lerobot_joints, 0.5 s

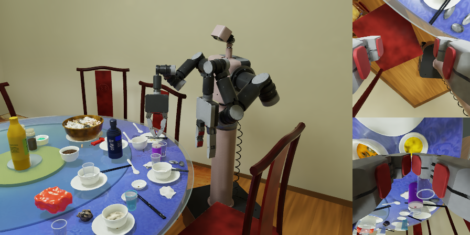R joints -34 109 -148 69 40 -92 0, 459 -32 75, 12 30 -95, -92 40 1, 12. L joints -148 -72 115 -115 -72 147 -72, 344 424 169, 1 -1 -100, 3 -100 1, 106. Camera 951 1677 850, -32 -88 -34, -94 34 0
{"right_j1.pos": -34.4, "right_j2.pos": 108.7, "right_j3.pos": -148.2, "right_j4.pos": 69.1, "right_j5.pos": 40.2, "right_j6.pos": -91.9, "right_j7.pos": 0.0, "right_grip.pos": 12, "left_j1.pos": -147.9, "left_j2.pos": -72.1, "left_j3.pos": 115.5, "left_j4.pos": -115.4, "left_j5.pos": -71.6, "left_j6.pos": 146.7, "left_j7.pos": -72.2, "left_grip.pos": 100}

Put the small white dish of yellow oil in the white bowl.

{"right_j1.pos": -37.1, "right_j2.pos": 108.9, "right_j3.pos": -148.0, "right_j4.pos": 69.6, "right_j5.pos": 38.5, "right_j6.pos": -91.2, "right_j7.pos": -1.6, "right_grip.pos": 11, "left_j1.pos": -147.9, "left_j2.pos": -72.1, "left_j3.pos": 115.5, "left_j4.pos": -115.4, "left_j5.pos": -71.6, "left_j6.pos": 146.7, "left_j7.pos": -72.2, "left_grip.pos": 100}
